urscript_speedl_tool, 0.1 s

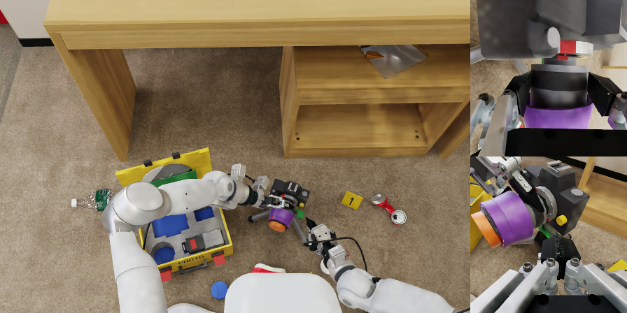R 216 1317 459, -30 46 83, 91 -13 40, 0. L 151 1349 514, 77 64 -1, 61 -73 -30, 60. Camera 1581, -1 88 47, 100 1 0

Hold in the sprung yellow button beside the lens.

speedl(in_tool([0.000, 0.000, 0.000, 0.00, 0.00, 0.00]), a=5) # right
rq_move(255) # right
speedl(in_tool([-0.021, -0.003, -0.003, 0.00, 0.00, 0.00]), a=5) # left
rq_move(157) # left
